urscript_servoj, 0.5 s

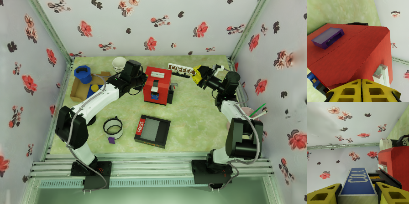R joints -9 84 46 38 -57 92, 405 -217 286, 65 76 0, -3 3 -100, 35. L joints -34 99 83 -24 0 -89, 416 25 220, 63 -42 -65, 53 -38 76, 0. Camera -158 -15 985, 49 0 -87, -1 -100 -1
servoj([-0.1510, 1.4712, 0.7980, 0.6700, -1.0031, 1.6077]) # right
rq_move(158) # right
servoj([-0.5883, 1.7331, 1.4518, -0.4161, -0.0066, -1.5475]) # left
rq_move(255) # left

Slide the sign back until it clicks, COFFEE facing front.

servoj([-0.1463, 1.5375, 0.7358, 0.8895, -1.0154, 1.6681]) # right
rq_move(188) # right
servoj([-0.5924, 1.7461, 1.4204, -0.4363, -0.0203, -1.5615]) # left
